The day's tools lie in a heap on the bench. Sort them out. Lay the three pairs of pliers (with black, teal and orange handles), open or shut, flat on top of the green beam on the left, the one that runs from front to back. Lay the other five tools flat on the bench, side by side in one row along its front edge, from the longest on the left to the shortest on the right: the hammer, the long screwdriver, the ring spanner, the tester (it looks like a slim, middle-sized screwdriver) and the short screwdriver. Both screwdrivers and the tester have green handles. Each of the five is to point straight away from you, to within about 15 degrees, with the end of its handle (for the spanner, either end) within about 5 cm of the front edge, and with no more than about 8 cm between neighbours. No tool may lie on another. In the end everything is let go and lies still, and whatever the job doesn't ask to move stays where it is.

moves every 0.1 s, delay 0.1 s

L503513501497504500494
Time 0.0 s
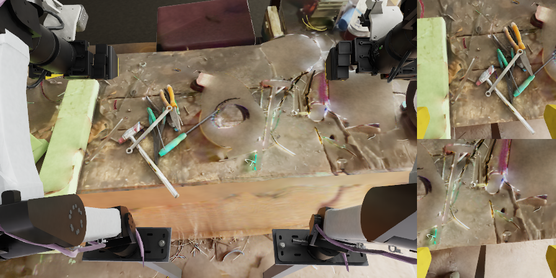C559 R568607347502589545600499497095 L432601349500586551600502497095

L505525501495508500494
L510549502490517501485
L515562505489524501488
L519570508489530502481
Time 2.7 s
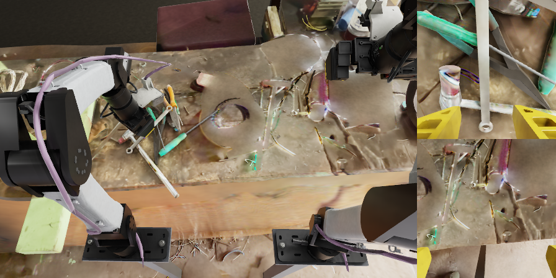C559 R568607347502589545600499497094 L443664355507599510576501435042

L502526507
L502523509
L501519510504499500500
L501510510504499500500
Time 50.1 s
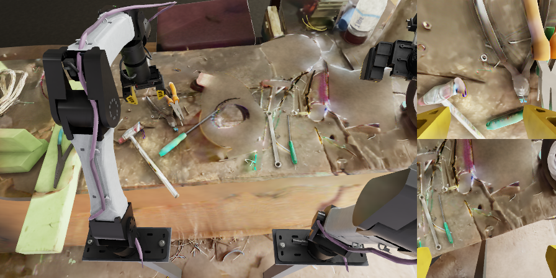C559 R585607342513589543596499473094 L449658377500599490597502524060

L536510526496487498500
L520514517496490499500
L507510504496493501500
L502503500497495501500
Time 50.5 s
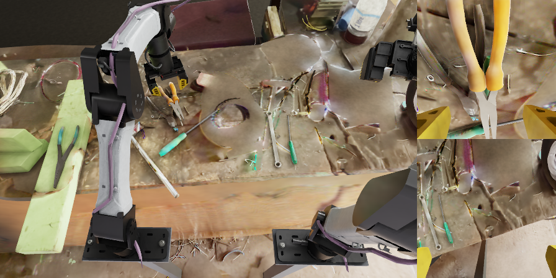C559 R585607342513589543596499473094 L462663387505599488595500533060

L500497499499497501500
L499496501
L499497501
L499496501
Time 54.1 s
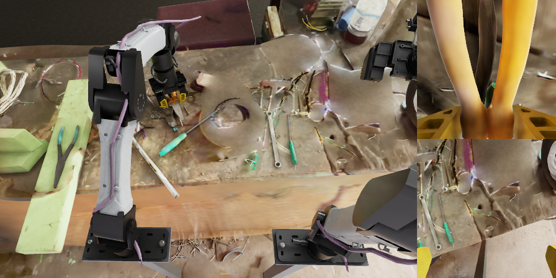C559 R585607342513589543596499473094 L462676385504599485593502537039

L500475500
L500467502
L501462504
L501462503
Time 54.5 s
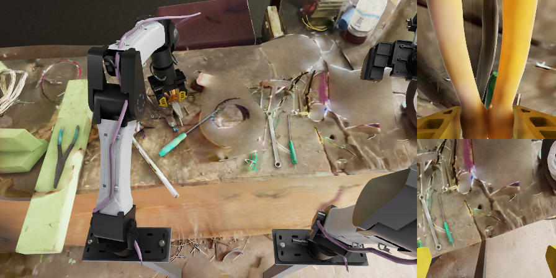C559 R585607342513589543596499473094 L462672385504599484593502537039

L500472500
L500481498
L500488498
L500491500
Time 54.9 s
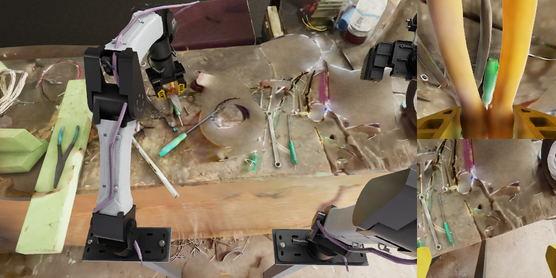C559 R585607342513589543596499473094 L462666385504599485593502537039

L500491502
L501491503
L501492503
L500495501
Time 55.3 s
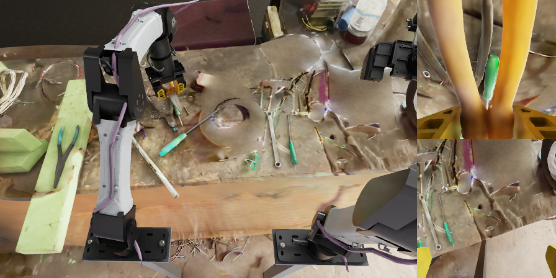C559 R585607342513589543596499473094 L462664385504599485593502537039

L500497500
hold
hold
hold
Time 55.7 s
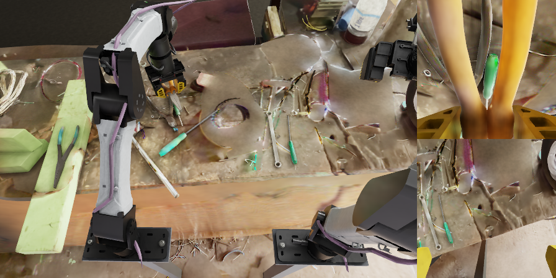C559 R585607342513589543596499473094 L462664385504599485593502537039

hold
hold
hold
hold
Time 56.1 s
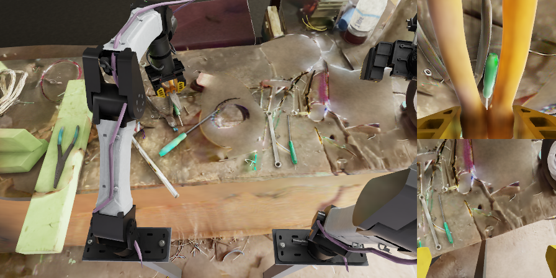C559 R585607342513589543596499473094 L462663385504599486593501537039

hold
L489500500501502501490
L477500500502503501490
L456500498504506501490
L436501498505508502490
L422503499506510502490
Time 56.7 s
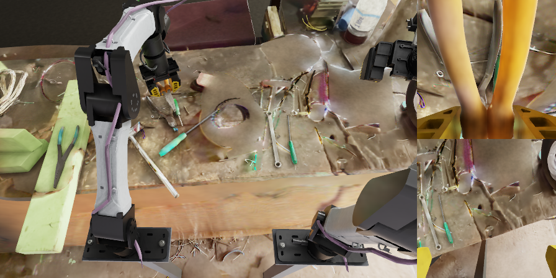C559 R585607342513589543596499473094 L456662384505599487594500534039

L417504502507513503490
L419506502508515504490
L422506501508517504490
L424506500508518503490
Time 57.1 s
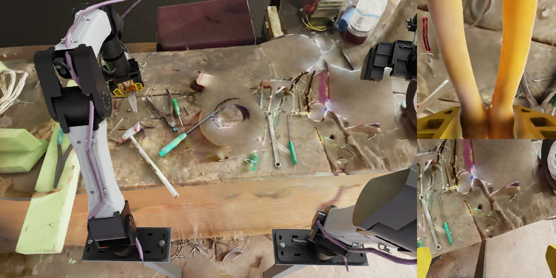C559 R585607342513589543596499473094 L429660384504600494596498529039

L423505501508518503490
L425506502507518503490
L428506504508517502490
L438513507507516502490
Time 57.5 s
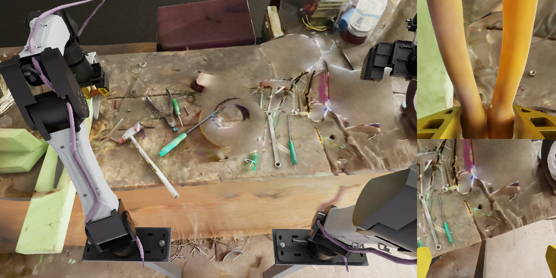C559 R585607342513589543596499473094 L404658382502600501598498518039

L448528506504515500490
L470543506500512499490
L486549508499509498490
L497540510500506498490
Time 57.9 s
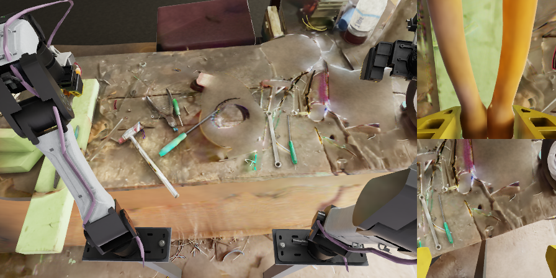C559 R585607342513589543596499473094 L387659381499600506600500509039

L501532509500505498490
L502527508500503497490
L502526507500503497490
L503526506499502497490
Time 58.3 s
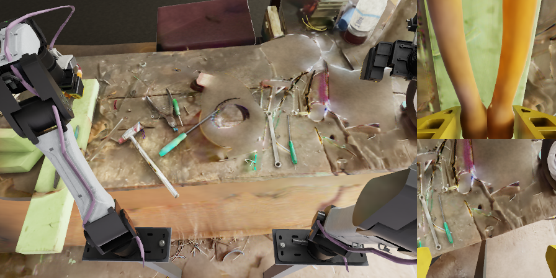C559 R585607342513589543596499473094 L387661382499600507600501506039

L503527506499502497490
L503524504499501497519
L503517503499501498519
L502506502500501499518
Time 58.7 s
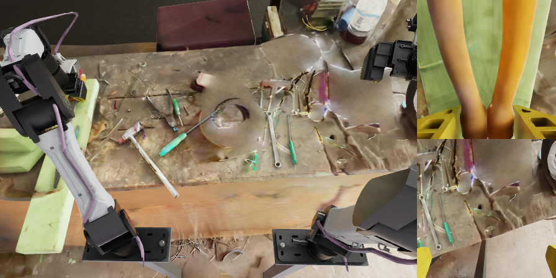C559 R585607342513589543596499473094 L387667383501600506600498505048

L501503500
L501503498
L501503497
L501502497
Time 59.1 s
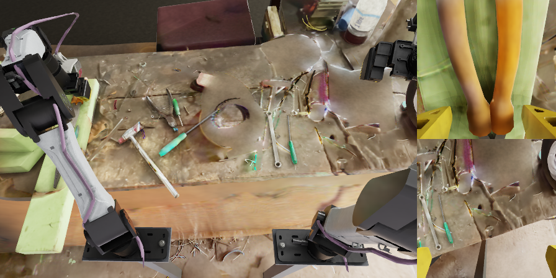C559 R585607342513589543596499473094 L387667384502600508600498504057

L501503497
L501502497
L500502497
L500501498
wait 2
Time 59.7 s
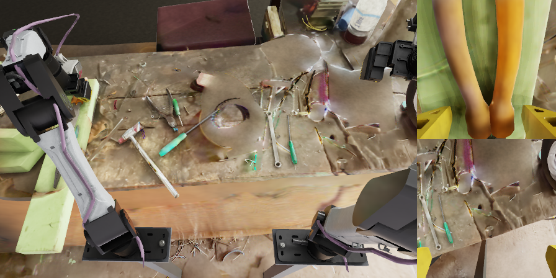C559 R585607342513589543596499473094 L387668384502600507600498504057

hold
L499498501
L499498501
L499499501
hold
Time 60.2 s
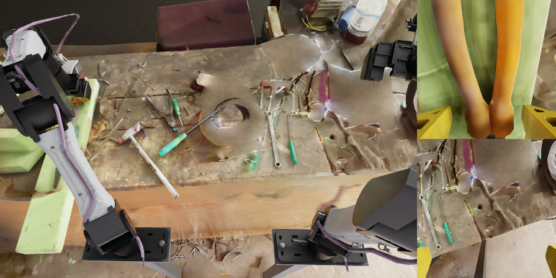C559 R585607342513589543596499473094 L387668384502600507600498504057

hold
L499490499
L499481499
L498472498
L499468496
L516474486498504500500
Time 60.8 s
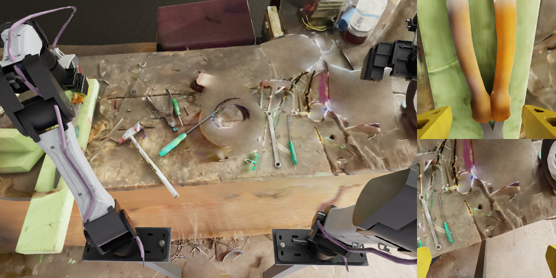C559 R585607342513589543596499473094 L387662385501600509600499504057

L531481478496509499500
L554488468496517500496
L567485468499522501500
L571485470503525503495
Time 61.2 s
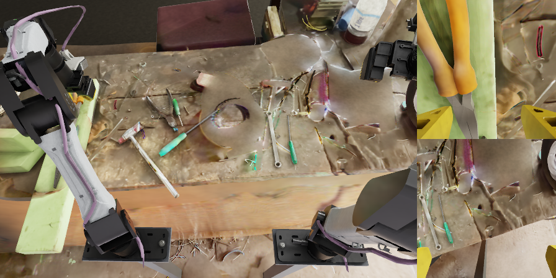C559 R585607342513589543596499473094 L398661377504600500600496494055

L568489476506525504500
L565496477506525504500
L564500476505524503500
L565501475504524503494
